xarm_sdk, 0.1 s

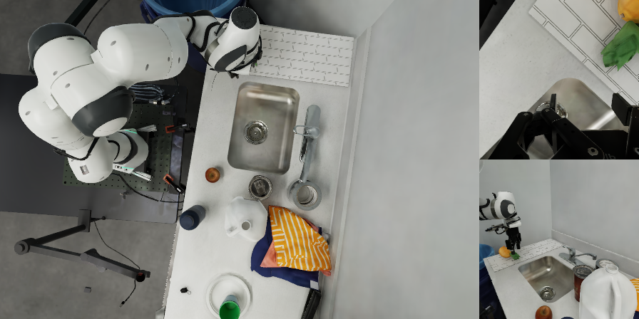R 447 333 109, 1 -2 -100, 78 62 -1, 72. Camera 468 -71 1131, -2 6 -100, 100 7 -1
arm.set_servo_cartesian([447.2, 333.2, 108.6, -179.7, 1.4, 128.5])
arm.set_gripper_position(697)

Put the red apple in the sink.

arm.set_servo_cartesian([430.2, 290.2, 113.6, -180.0, 0.1, 141.5])
arm.set_gripper_position(702)
